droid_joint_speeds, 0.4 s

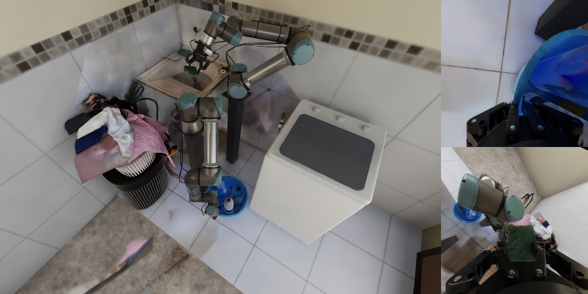R joints 128 -141 134 -112 -72 74, 77 106 317, 18 54 -83, 46 70 55, 63. L joints 223 45 49 -167 -81 -66, -323 319 -803, 9 -33 -94, 29 -90 34, 8. Camera -784 774 1001, 42 -44 -79, -72 -69 0

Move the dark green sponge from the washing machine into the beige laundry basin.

[-0.33, 0.51, 0.00, -0.26, 0.02, -0.37, 0.74, 0.00, 0.00, 0.00, 0.00, 0.00, 0.00, 1.00]
